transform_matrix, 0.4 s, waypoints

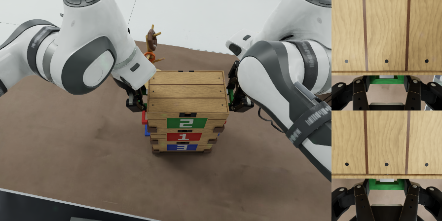R 506 -118 297, -3 17 -98, 98 19 0, 57. L 459 131 299, 3 -17 -98, -98 -18 0, 58. Camera 147 0 880, 44 9 -89, 19 -98 -1
right matrix: -0.184 0.982 -0.035 0.506 0.967 0.187 0.174 -0.118 0.177 -0.002 -0.984 0.297; gripper: 0.057
left matrix: 0.178 -0.984 0.031 0.459 -0.968 -0.180 -0.175 0.131 0.177 0.001 -0.984 0.299; gripper: 0.058

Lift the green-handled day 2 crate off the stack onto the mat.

right matrix: -0.184 0.982 -0.035 0.494 0.967 0.187 0.174 -0.130 0.177 -0.002 -0.984 0.329; gripper: 0.017
left matrix: 0.188 -0.982 0.033 0.445 -0.966 -0.191 -0.174 0.121 0.177 0.001 -0.984 0.332; gripper: 0.017
